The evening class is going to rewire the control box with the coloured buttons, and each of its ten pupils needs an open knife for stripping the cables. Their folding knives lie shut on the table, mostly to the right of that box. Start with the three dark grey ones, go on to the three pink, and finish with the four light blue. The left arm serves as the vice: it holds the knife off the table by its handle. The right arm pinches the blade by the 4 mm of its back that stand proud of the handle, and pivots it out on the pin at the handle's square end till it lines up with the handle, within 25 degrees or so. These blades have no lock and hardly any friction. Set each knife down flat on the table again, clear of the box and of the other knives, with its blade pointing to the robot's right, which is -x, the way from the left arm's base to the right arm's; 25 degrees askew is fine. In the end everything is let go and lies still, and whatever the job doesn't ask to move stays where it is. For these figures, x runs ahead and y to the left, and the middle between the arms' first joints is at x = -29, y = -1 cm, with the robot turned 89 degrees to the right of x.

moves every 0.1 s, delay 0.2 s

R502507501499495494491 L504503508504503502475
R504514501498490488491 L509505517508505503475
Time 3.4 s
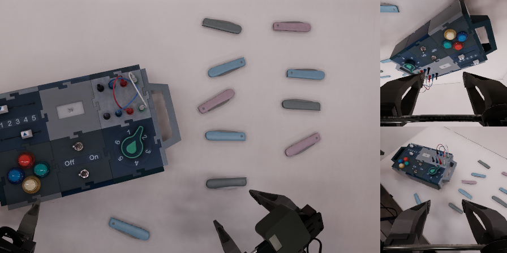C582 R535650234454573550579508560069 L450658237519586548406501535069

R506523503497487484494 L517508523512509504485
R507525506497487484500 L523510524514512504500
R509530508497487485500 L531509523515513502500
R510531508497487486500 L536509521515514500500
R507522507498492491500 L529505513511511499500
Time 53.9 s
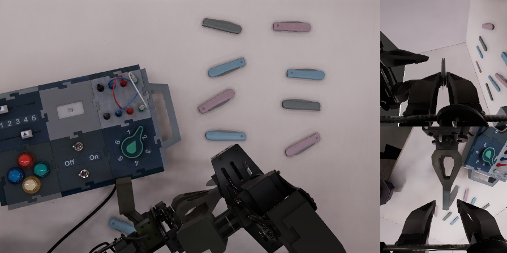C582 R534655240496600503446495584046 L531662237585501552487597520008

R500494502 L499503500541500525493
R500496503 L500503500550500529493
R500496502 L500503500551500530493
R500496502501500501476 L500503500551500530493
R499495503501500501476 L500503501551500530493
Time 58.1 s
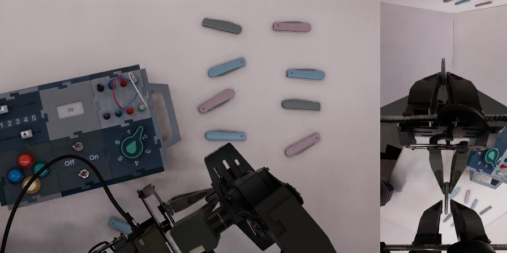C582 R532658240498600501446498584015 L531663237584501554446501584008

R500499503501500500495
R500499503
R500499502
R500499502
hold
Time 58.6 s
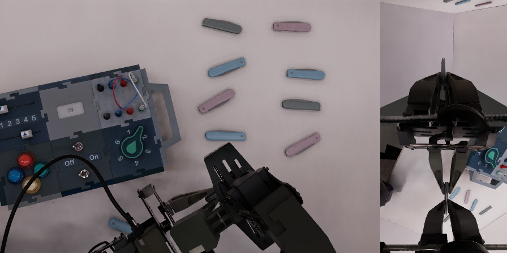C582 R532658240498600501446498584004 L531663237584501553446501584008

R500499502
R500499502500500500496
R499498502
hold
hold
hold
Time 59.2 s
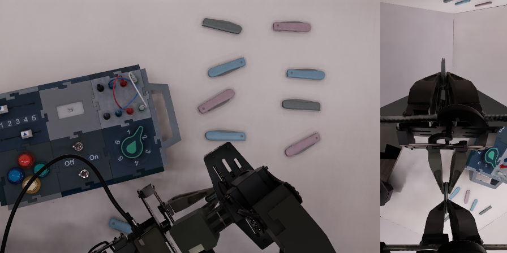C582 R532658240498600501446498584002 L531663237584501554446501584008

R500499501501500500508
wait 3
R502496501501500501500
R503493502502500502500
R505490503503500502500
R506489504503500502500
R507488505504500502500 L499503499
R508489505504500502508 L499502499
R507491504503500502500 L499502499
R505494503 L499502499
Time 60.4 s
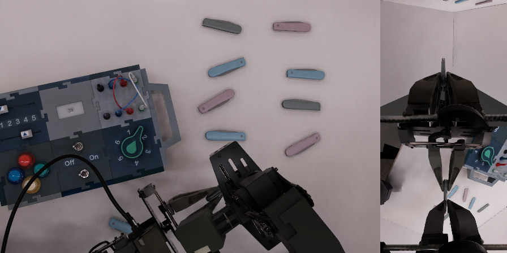C582 R534656241496600504447495584003 L531662237584500554446501584008

R503497502 L499502499
R502498501 L499502499
R502498501 L500502499
R502498501
R501498501 L499502499
R502498501 L499502499
R502498501 L499502499
R501498501 L500502499
R502498501 L499502499
R501498501 L499502499
R502498501 L499502499
R502498501 L499502499
R501498501 L499502499
R501498501
R501498501 L499502499
R502498501 L499502499
R501498501
R501498501 L500502499
R502498501 L499501499
R501498501 L499502499
R501498501 L499502499
R502499500 L499502499
R502498501 L499502499
R502498501501500500515 L499502499
R501498501501500500515
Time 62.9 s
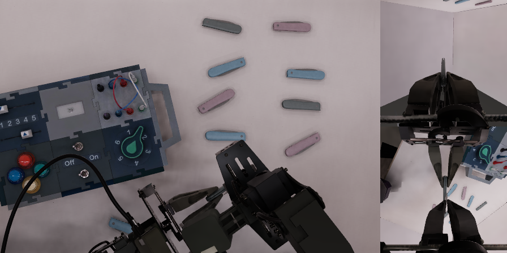C582 R535654242495600506447493584003 L531663237584501554446501584008

R501500500500500500510 L499502499
L500502499
L499501499
L499501499
L499501499
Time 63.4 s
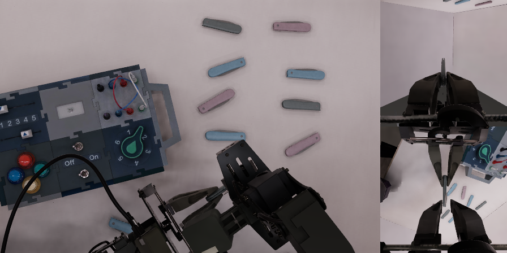C582 R535654242495600506447492584017 L531663237584501554446501584008

R499502499 L499501499
R496504498498500500500
R495506496
R496506496
R495506496498500499500
R494508495497500498500 L499502499
R495507495497500498495
R496505496498500499495
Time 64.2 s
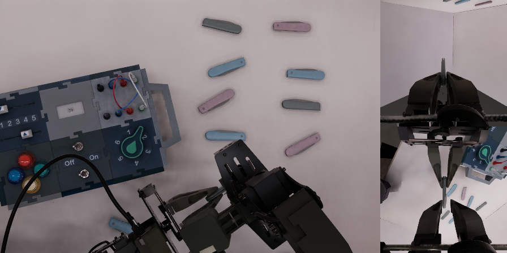C582 R534655242495600505447493584017 L531663237584501554446501584008

R498503498499500499495
R497503498499500499495
R498502498499500499495
R498502498
R498502499
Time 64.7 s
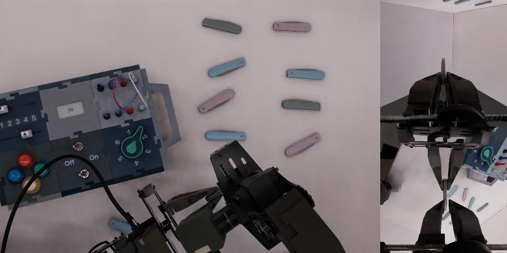C582 R533656241496600504447495584007 L531663237584501554446501584008

R498502498
R498502499
R498502498
R498502499499499500496
R499502498
R498502499
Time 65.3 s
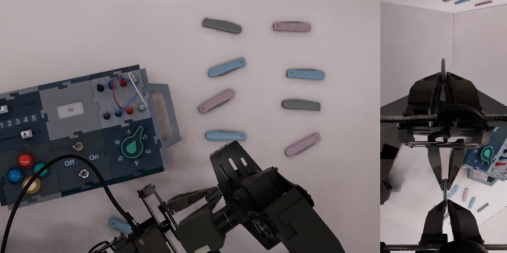C582 R533656241497600504447495585003 L531663237584501554446501584008

R499502498
R498502498
R498502498499499500508
R498502498
R498502498
R498502498
R499502499
hold
R499502498
hold
R499502498
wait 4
R502497501501500500500
R505495502502500501500
R512491507504500501500
R519487511505501502500
R527488515505501501500
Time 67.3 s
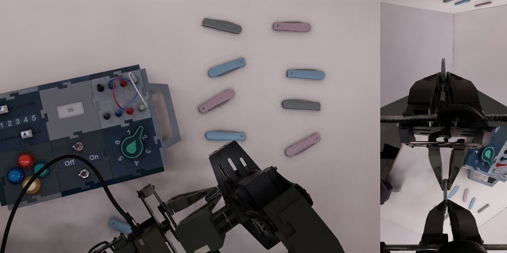C582 R533656241496600503446495584003 L531663237584501554446501584008

R532491518505502500508
R534497519504503498500
R536503520502503497500
R533511518500502496508 L500498499
R531516517498502496500 L500498499
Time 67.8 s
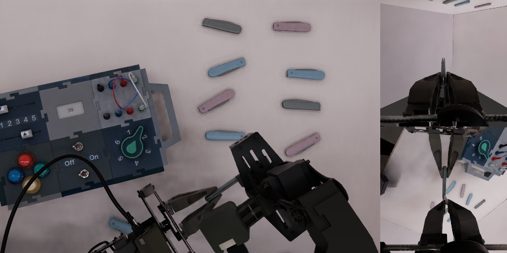C582 R540653246493600507445490583005 L531664237584502554446501584008

R524522512496502496500 L500497500
R518524508494501496500 L500497500
R511527504493501497500 L501498499
R508527502493501497500 L501498500
R504525499493501497500
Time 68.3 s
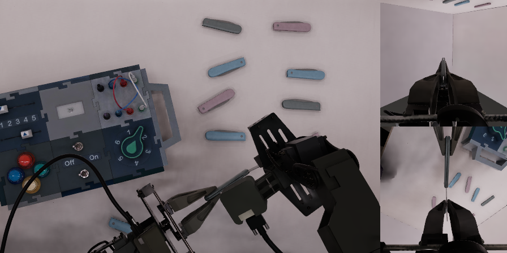C582 R549661251498600502445497584003 L530664237584502554446501584008

R500522497493500497500
R500515496495500498500
R499509497497500498500
R499504498499501499518 L501499499
R500502499500501499518 L501498500
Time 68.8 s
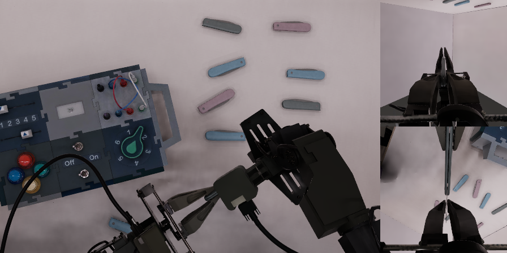C582 R549670251501600492446507584003 L530664237584502554446502584008

R502500500500501499511
R502500499 L501498500
R502500500
R502499500
R502499500
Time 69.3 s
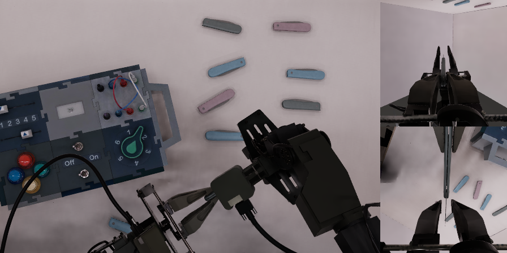C582 R549671251501600492446508583020 L530663237584502554446502584008

R500488499503501500526 L501499499
R497478498506501501526
R490467495509501502516 L500499500482500490493
R484464491509501502500 L500499500465500480493
R487473491507501501500 L500500499469500482493
R485482490505500501500 L501501499469500482493
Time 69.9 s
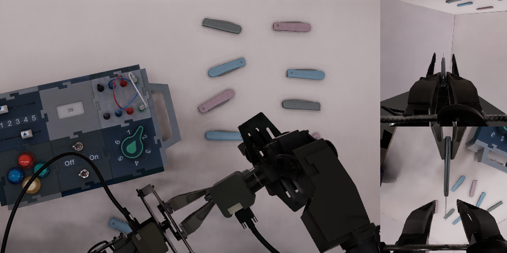C582 R546665250499600497446502584046 L531663237584502554447517583008

R484487490503501501500 L500501499466500481493
R484490489 L501500499467500482493
R487498490 L501501499469500483493
R490502493500501499500 L501500499471500484493
R493505495499501498500 L500501499474500486493
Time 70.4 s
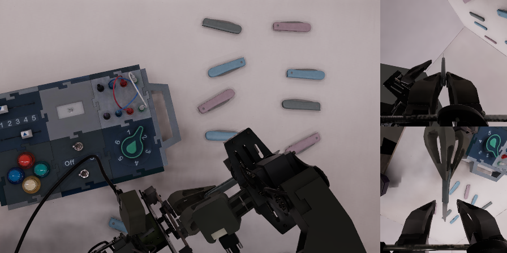C582 R539658245497600501446497584046 L531663238585501553462571560008

R495506495498500498500 L501501498479501488493
R499506497 L501500498485501491493
R500507498498501498500 L500500499481500489493
R500508498498501498500 L500502499474500486493
R500509498498501498500 L500501499470500483493
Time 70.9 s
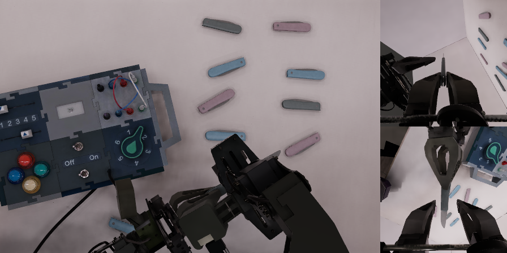C582 R535660243498600500445499584046 L531662237585501552481593530008

R501507498 L500502499477500487493
R502504499 L500501499488500494493
R503503498 L500501498496501498493
R503502498 L500502498
R503502499 L501501499
